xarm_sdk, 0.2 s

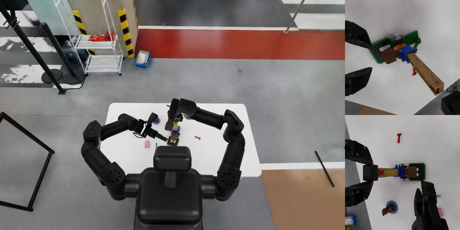R 507 -27 247, 28 -7 -96, 28 96 1, 37. L 431 48 97, 4 -66 -75, -63 -60 50, 44. Camera -189 -4 1384, 54 0 -84, 1 -100 1
right.set_servo_cartesian([507.2, -26.8, 247.3, 179.3, 16.6, 163.3])
right.set_gripper_position(328)
left.set_servo_cartesian([430.6, 47.9, 96.9, 146.3, -25.8, -30.1])
left.set_gripper_position(392)

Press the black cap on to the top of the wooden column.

right.set_servo_cartesian([507.4, -28.4, 240.6, 179.5, 16.4, 163.4])
right.set_gripper_position(0)
left.set_servo_cartesian([430.5, 48.0, 96.7, 146.3, -25.8, -30.1])
left.set_gripper_position(401)
